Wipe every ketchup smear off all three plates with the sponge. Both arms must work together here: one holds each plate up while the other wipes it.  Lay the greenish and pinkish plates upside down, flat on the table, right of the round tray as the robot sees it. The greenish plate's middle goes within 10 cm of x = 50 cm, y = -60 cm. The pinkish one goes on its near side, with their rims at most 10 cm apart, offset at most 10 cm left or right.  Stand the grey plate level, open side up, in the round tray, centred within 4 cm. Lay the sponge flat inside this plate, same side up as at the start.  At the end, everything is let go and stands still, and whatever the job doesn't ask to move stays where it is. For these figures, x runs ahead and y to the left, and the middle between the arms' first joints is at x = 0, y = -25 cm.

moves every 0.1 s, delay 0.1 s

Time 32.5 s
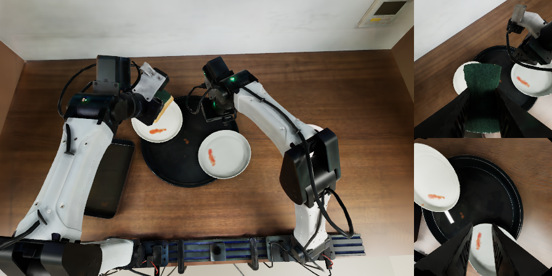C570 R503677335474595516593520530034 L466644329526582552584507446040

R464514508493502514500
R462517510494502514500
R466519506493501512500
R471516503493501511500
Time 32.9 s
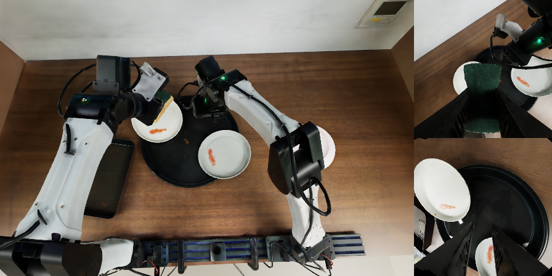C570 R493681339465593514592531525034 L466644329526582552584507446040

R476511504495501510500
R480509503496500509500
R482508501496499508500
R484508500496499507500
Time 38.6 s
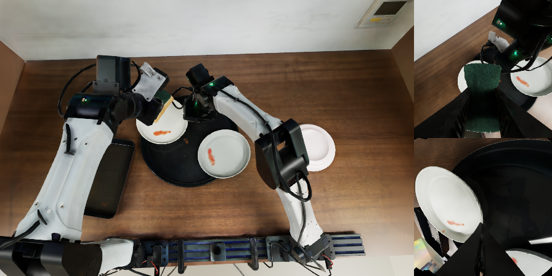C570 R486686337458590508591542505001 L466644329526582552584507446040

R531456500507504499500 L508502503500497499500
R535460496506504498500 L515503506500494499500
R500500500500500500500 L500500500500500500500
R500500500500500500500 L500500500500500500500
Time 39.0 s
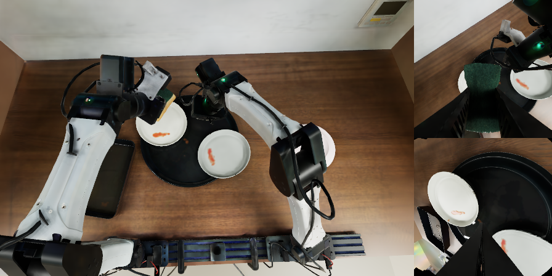C570 R494680336462592510593538502000 L468643329526581553585507448040

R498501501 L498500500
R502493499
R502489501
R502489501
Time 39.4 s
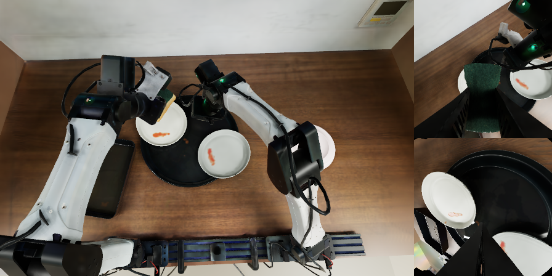C570 R493683336464593509593537501000 L468643329526581553585507448040

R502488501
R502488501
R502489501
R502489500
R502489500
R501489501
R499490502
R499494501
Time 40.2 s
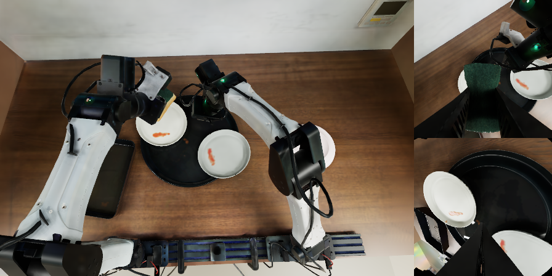C570 R493680336463592510593537501000 L468643329526581553585508448039

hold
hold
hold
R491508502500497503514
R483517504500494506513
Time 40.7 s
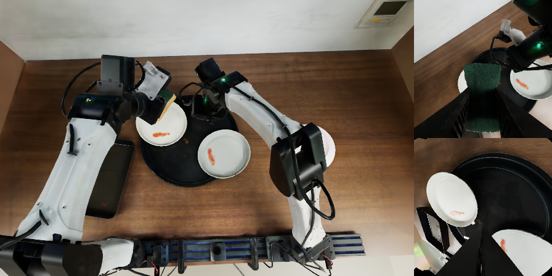C570 R493680336462592511593538502001 L468643329526581553585507448039

R478527503500492507523
R476538501497492506513
R485541496494494502507
R487542493493495499500
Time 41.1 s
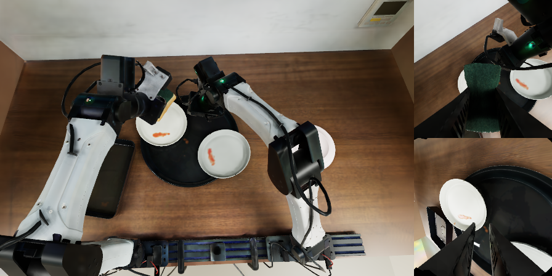C570 R487683339453588512588546509025 L468643329526581553585507448039

R486536496496496500500
R487528497497497500500
R488529496497498499500
R488529497497499499500
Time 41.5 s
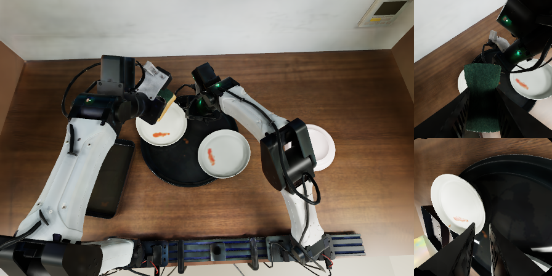C570 R485687339452587510588547510026 L468643329526581553585507448039

R488531497497499498500
R492530495496499498500
R492528497496500498500
R492525498496500498500
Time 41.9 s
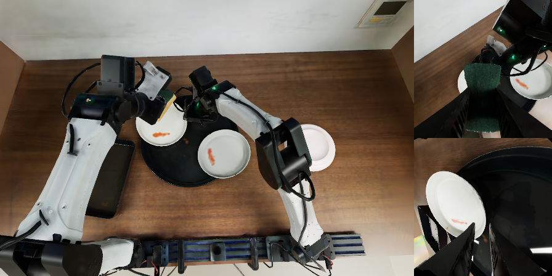C570 R483690339452587510587547512026 L468643329526581553585507448039

R492527498496500498500
R490526499497500499500
R489523500
R491519500
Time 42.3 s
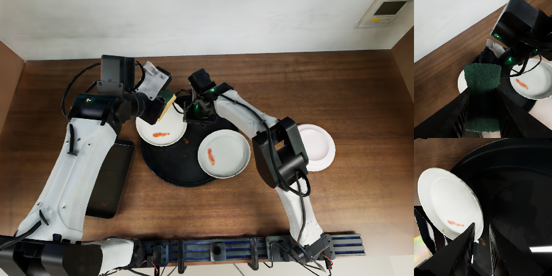C570 R482694339452587509588547512026 L468643329526581553585507448039

R493518499497501499500
R493517499497501499500
R493516499497501499500
R493516499497501499500
R493516500
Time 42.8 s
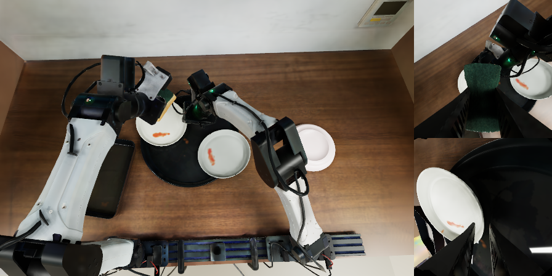C570 R481695339452587509588547512026 L468643329526581553585507448039

R496514499
R498508499
R499503500
R499503500
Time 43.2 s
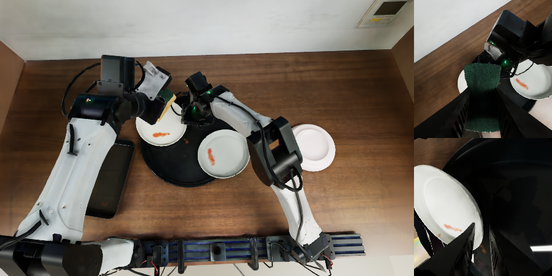C570 R480698339453588507588547510026 L468643329526581553585507448039

R500503499
R501503499
R501503499
R501503499
R501502499
R501502499
R501502499
R501502499
R501502499500500499474
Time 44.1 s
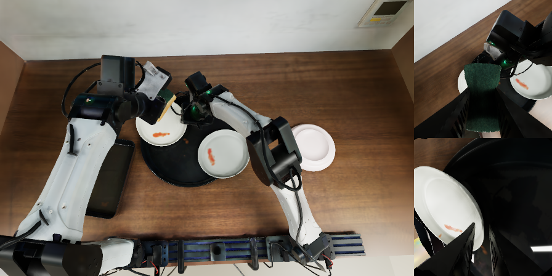C570 R480698339452588508588547510026 L468643329526581553585507448039

R501503499500500499474
R500501499500500499492
hold
hold
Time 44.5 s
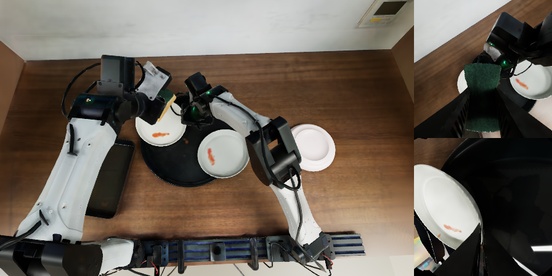C570 R480698339452588506588547510004 L468643329526581553585507448039

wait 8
R501489502
R501476503
R504463505
R506454508503501502497
R515449507505502503497
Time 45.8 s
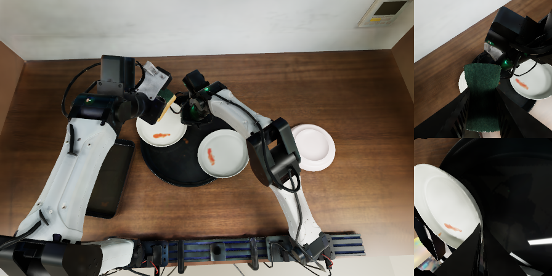C570 R481695337458591504590542508004 L468643329526581553585507448039

R524444507508504504497
R528441505508504504497
R534440504508505504497
R537445502508505503497
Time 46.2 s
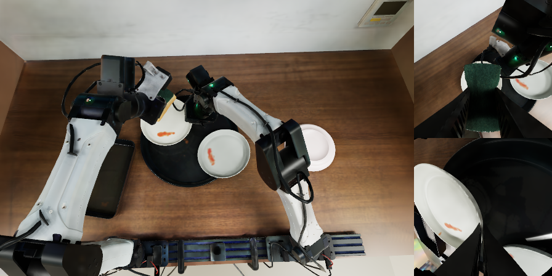C570 R488688336462592507592538506004 L468643329526581553585507448039

R538452498506504502497
R538453496506504501497 L510502502500497499500
R538453497506504502497 L520504504499495499500
R537453497507504502497 L526506504498492498500
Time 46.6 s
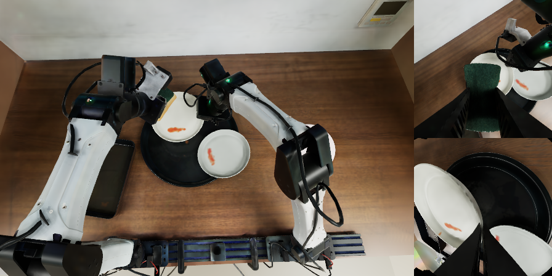C570 R500678334467594512594533501004 L471643330526580554585507448039

R533455498507503502497 L530510505497489498500
R528460497506502502497 L529513508497487498500
R523466497506501503497 L527516508496486499500
R520470497505501504497 L521518509495487499500
